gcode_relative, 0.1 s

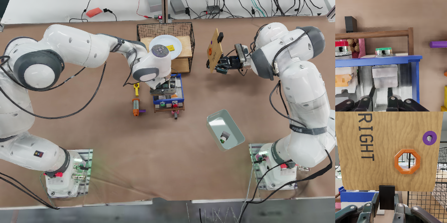R 500 -237 137, -3 100 0, 100 3 0, 26. L 363 30 79, 0 -1 -100, -1 100 -1, 17. Camera -185 17 1055, 40 -1 -91, -4 -100 -1

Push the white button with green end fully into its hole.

T1 G91 G1 X0.0 Y0.0 Z0.0 A0.0 B0.0 C0.0 S0.0
T2 G91 G1 X0.5 Y0.0 Z-0.1 A0.0 B0.0 C0.0 S16.4
